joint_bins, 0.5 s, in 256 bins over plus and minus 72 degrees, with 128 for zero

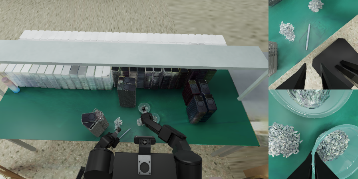R joints -35 8 66 -63 -28 -36 72, 460 -79 49, 23 -19 -95, 26 -93 25, 3. L joints -18 -24 -7 127 26 -18 -74, 245 173 192, 40 -31 -86, -63 -78 -1, 27. Camera -108 48 1356, 57 0 -82, 2 -100 1

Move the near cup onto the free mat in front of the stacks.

132 152 126 102 125 129 133 0 128 128 128 128 128 128 128 72
